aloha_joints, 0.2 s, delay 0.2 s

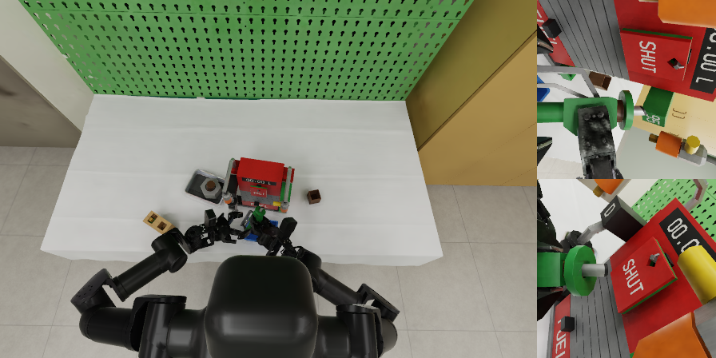R joints -2 -35 52 -130 -65 6 -41, 372 36 213, 77 53 -35, 27 -77 -57, 28. L joints -1 62 -41 -119 54 3 -17, 364 78 176, 42 -87 -26, -84 -48 26, 76. Camera 70 -6 1249, 42 0 -91, 5 -100 2
[-0.017, 1.090, -0.723, -2.069, 0.946, 0.057, -0.293, 0.73, -0.032, -0.604, 0.913, -2.269, -1.128, 0.105, -0.722, 0.27]

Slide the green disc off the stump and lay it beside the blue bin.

[0.053, 1.356, -0.649, -2.244, 1.108, 0.077, -0.199, 0.73, -0.032, -0.604, 0.913, -2.270, -1.128, 0.104, -0.722, 0.00]
